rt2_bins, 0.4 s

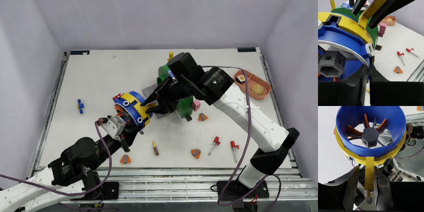R 201 66 352, 17 70 -69, -52 -53 -67, 24. L 157 102 294, 71 -70 0, -70 -71 6, 5. Camera -165 18 971, 51 2 -86, -1 -100 -2

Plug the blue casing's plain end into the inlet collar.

0 130 113 132 124 128 132 178 127 127 128 128 128 128 255
